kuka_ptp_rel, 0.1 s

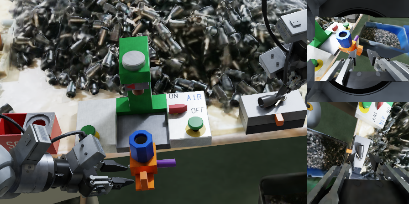R joints 62 59 -114 56 49 13 -66, 669 -272 132, 22 21 -95, 92 28 28, 39. L joints -18 -28 50 -106 -65 32 32, 502 68 97, 27 -74 -61, -94 -35 0, 35. Camera -4 -1 850, 68 0 -73, -8 -99 -7

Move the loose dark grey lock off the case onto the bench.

R: PTP_REL {A1 -0.99, A2 0.16, A3 0.13, A4 -0.31, A5 -0.42, A6 0.93, A7 0.75}
R: GRIP(40.4)
L: GRIP(33.7)
